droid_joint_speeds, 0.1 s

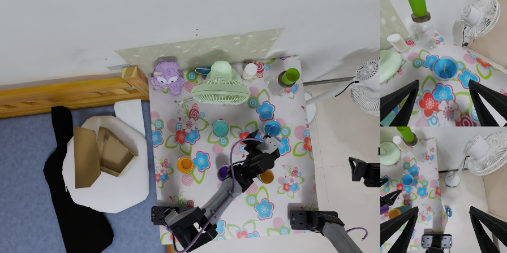R joints -12 73 91 -78 -5 -12, 276 -352 317, 50 -1 -87, 1 -100 2, 90. L joints -53 110 67 9 -12 -8, 347 -86 129, 65 -51 -56, -62 -79 0, 90. Camera 329 162 1057, 7 7 -99, 1 -100 -7

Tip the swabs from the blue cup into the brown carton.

[0.00, 0.00, 0.00, 0.00, 0.00, 0.00, 0.00, 0.00, 0.00, -0.01, 0.00, -0.01, 0.01, 0.00]
